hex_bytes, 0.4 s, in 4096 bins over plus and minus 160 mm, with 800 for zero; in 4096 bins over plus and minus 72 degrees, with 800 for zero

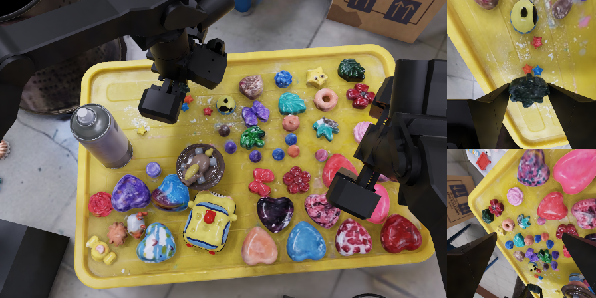R 206 554 193, 3 91 41, -42 39 -82, 86. L -81 631 330, -1 100 4, -28 3 -96, 47. Camera 679, 0 95 32, 100 0 0

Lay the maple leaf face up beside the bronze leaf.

7FC8078007F77F68050009C26868128B6782D2A89F
